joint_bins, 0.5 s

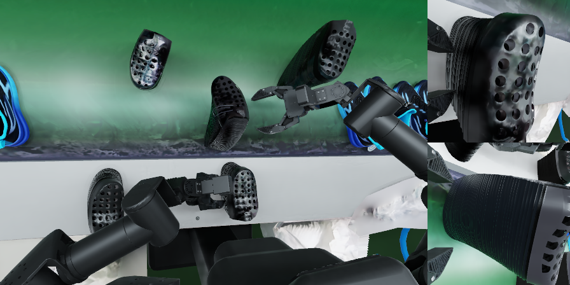R joints -46 -58 72 -104 -33 16 54, 336 -75 89, -22 72 -66, 97 14 -18, 90. L joints 14 51 -41 -147 3 59 -46, 84 24 64, -23 -65 -72, -94 -4 34, 56. Camera 298 208 877, -7 -20 -98, 1 -98 19

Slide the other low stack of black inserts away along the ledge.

128 128 128 128 128 128 128 213 93 95 86 150 109 125 120 131
